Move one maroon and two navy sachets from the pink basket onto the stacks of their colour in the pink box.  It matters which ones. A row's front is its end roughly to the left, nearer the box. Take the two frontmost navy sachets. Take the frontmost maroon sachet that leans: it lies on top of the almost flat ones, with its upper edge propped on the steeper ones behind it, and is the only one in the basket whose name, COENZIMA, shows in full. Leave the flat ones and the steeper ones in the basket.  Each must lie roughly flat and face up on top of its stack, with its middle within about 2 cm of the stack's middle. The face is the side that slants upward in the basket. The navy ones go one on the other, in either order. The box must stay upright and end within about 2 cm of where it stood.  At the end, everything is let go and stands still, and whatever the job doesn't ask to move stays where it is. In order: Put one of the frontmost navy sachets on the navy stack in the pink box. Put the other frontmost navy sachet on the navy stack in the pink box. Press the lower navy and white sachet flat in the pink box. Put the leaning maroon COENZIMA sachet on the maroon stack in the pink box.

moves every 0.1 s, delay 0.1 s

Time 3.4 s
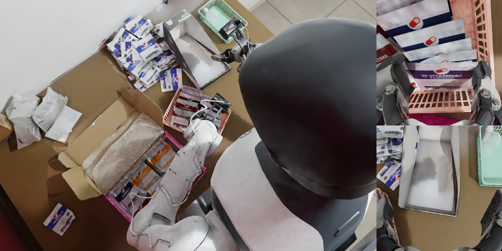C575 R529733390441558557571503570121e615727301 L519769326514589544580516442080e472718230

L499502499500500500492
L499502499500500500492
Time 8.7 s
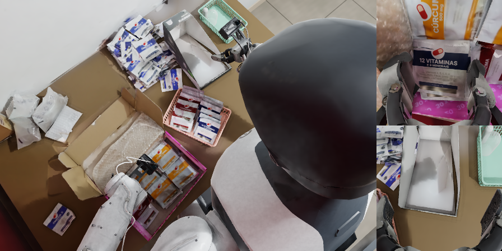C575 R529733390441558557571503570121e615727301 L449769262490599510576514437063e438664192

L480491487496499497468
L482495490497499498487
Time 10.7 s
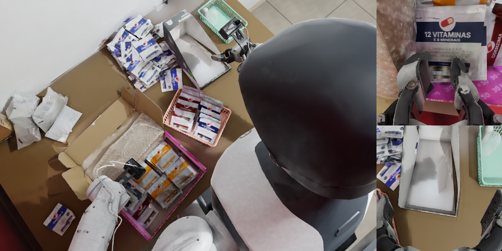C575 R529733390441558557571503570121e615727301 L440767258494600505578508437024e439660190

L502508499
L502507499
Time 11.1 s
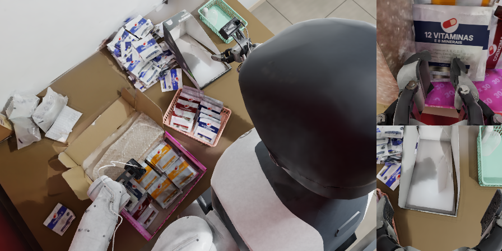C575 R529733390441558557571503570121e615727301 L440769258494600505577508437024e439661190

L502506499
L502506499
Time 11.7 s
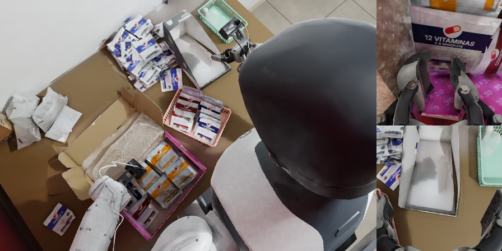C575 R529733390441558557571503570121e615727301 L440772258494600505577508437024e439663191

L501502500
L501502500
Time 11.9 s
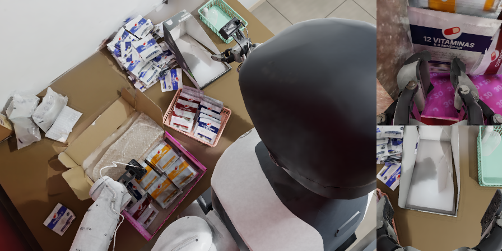C575 R529733390441558557571503570121e615727301 L440773258494600505577508437024e439663191

L502502500
L502501500
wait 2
L502494500
L502488500
L503474502
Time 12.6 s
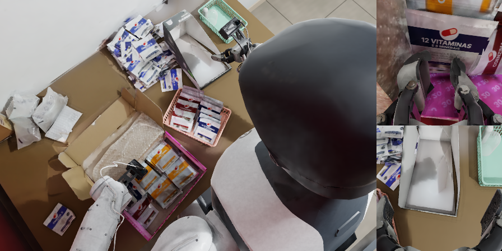C575 R529733390441558557571503570121e615727301 L441772257495600505577507437024e439662191

L504464505501499500500
L515462516502498500500
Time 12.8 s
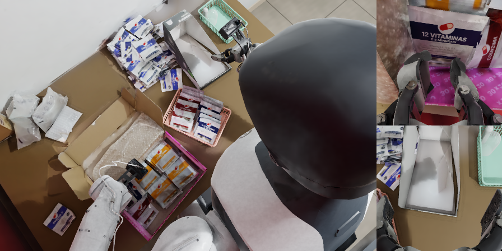C575 R529733390441558557571503570121e615727301 L443764258495600505578507438024e439659190

L524466524502497500500
L538474536503496499540
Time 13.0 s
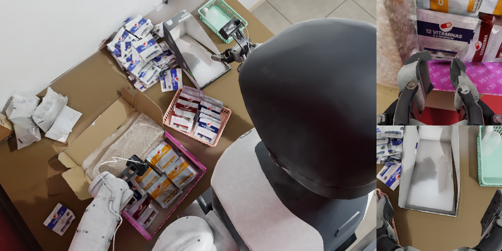C575 R529733390441558557571503570121e615727301 L447758262495600505580507440024e439659191

L544480543504496498540
L550487546504497497540
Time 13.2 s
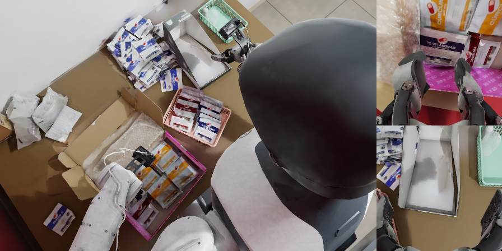C575 R529733390441558557571503570121e615727301 L453755267495600506582507443046e437663194

L548491545504496498525
L550494545504497497514
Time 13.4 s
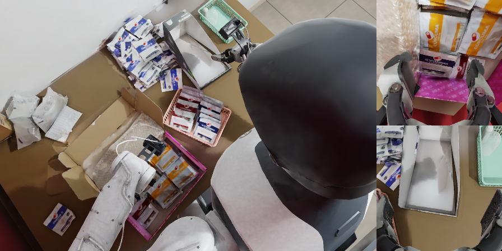C575 R529733390441558557571503570121e615727301 L463753276496600508584507446071e436670201

L550495545504497497505e504542552
L548496546503496498500e508538557
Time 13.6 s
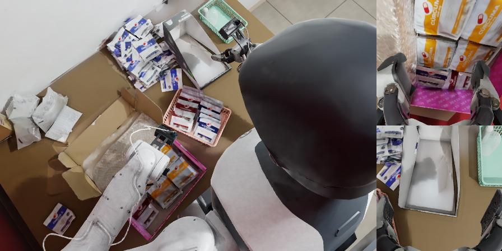C575 R529733390441558557571503570121e615727301 L473752285498599511585507448080e436678211

L549497545503496498500
L543500548503496498500
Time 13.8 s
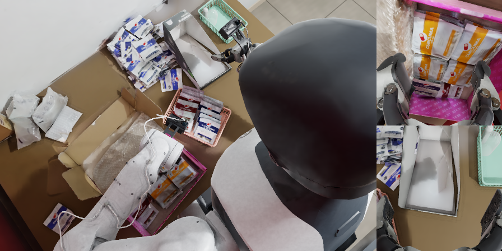C575 R529733390441558557571503570121e615727301 L483751294499599512587507452081e438685223

L540503551503495497500e515511560
L530507556504492497500
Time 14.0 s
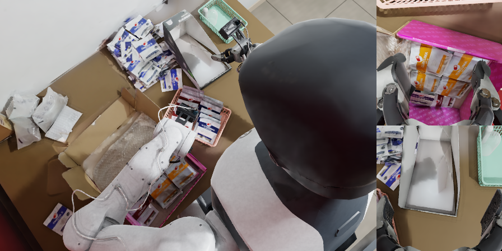C575 R529733390441558557571503570121e615727301 L492751304500599515589506455081e441690235

L525510558505491497500
L515515558504491497500
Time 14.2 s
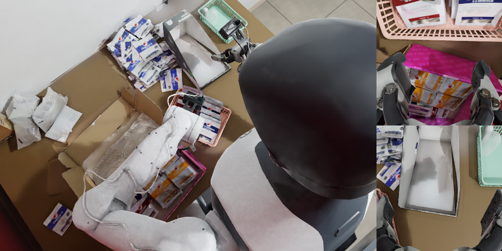C575 R529733390441558557571503570121e615727301 L498753315502598518592506461081e445692245

L508518557504492497500e518499537
L497518548503494498500e512494529
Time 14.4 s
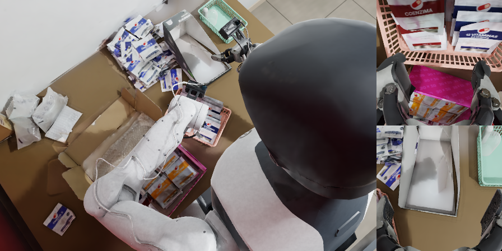C575 R529733390441558557571503570121e615727301 L501756327504598521594504466081e449694252

L490517538502496500500
L491513523
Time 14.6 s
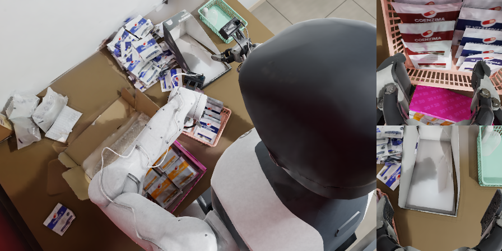C575 R529733390441558557571503570121e615727301 L500761338503597524595504470081e452693258

L494509513
L497504507e500494506
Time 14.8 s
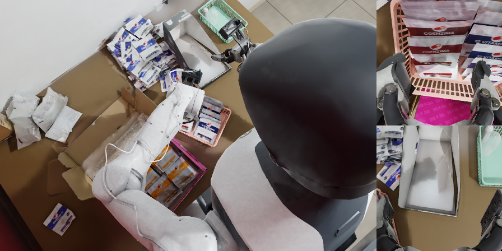C575 R529733390441558557571503570121e615727301 L499762340503597524596504471081e453693260

L499501503e498494504
L498498501
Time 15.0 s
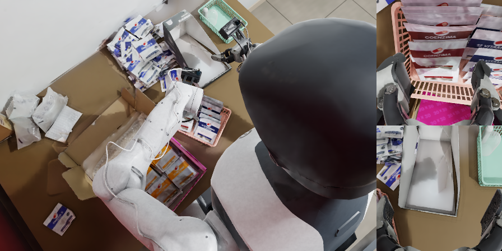C575 R529733390441558557571503570121e615727301 L499763341504597524596503471081e454692261

hold
hold
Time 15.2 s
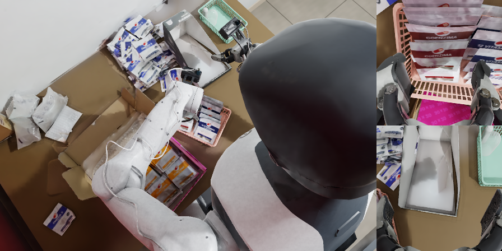C575 R529733390441558557571503570121e615727301 L498763341503597524596504471081e453692261

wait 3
L499506501501498500500
L498512502501497500500
L498520502
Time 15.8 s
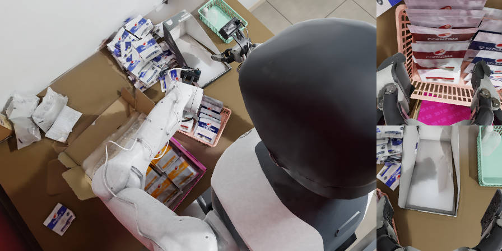C575 R529733390441558557571503570121e615727301 L498764342503597525596504473081e453692261

L499524503501498500500
L500520502
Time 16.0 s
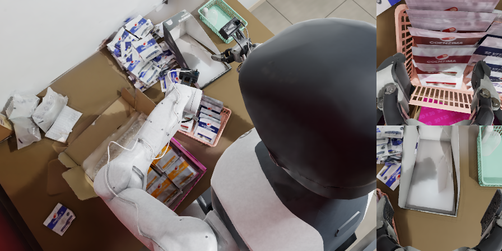C575 R529733390441558557571503570121e615727301 L497769343502596526597504475081e455694261

L501515500
L502507501500501500485
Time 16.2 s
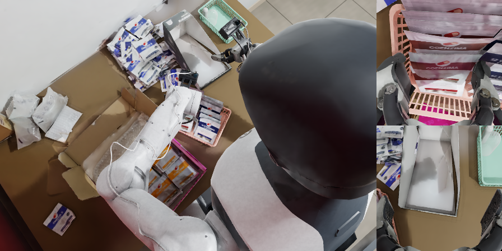C575 R529733390441558557571503570121e615727301 L497772343502597526597504475081e455695261

L502504500499501500485
L501503500499500500490
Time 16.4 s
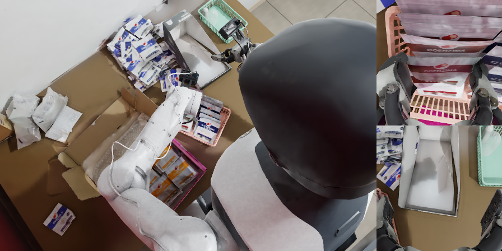C575 R529733390441558557571503570121e615727301 L497772343502597526597504475072e456695261

L500502500500500500493
L500502499500500500494
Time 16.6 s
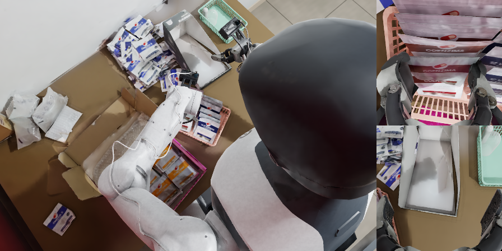C575 R529733390441558557571503570121e615727301 L497773344502597526597504475072e456695261

L500502499500500500494
L500502499500500500504e499497502
Le499497502
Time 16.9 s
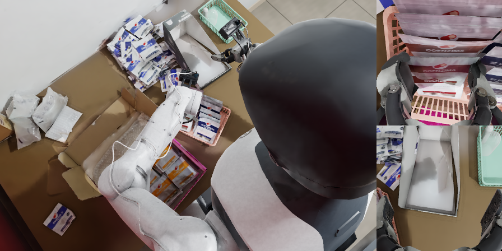C575 R529733390441558557571503570121e615727301 L497773344503597526597504475072e456695261

hold
hold
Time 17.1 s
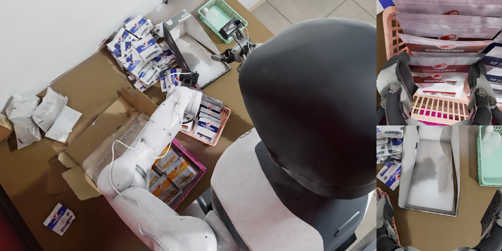C575 R529733390441558557571503570121e615727301 L497773344503596526597504475072e456695261

hold
L500494500
L500488500
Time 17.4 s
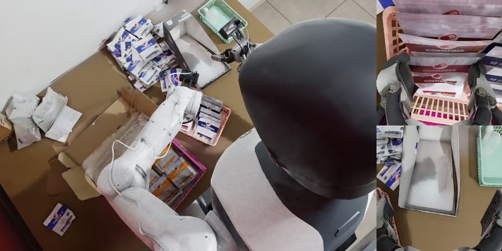C575 R529733390441558557571503570121e615727301 L497773343503597526597504475072e456694261

L501470504500501501500
L501457508
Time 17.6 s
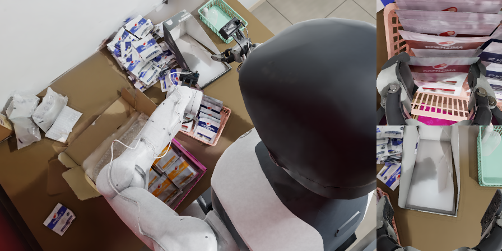C575 R529733390441558557571503570121e615727301 L498770343502597525597504475072e455693262

L501452507500502501500
L500456501498503502500
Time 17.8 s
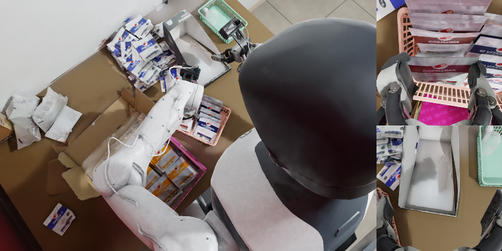C575 R529733390441558557571503570121e615727301 L498761344502597524596505474072e454690264

L499463484498504503500
L498469469498505503500e477471492
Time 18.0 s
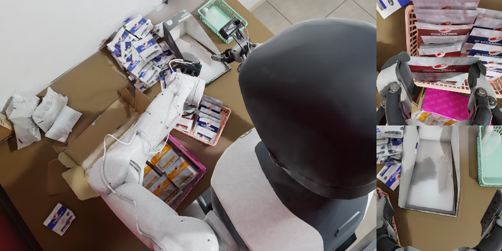C575 R529733390441558557571503570121e615727301 L498752341500598521595506471072e451685264

L496480450496507503500e472471483
L491485442496508506500
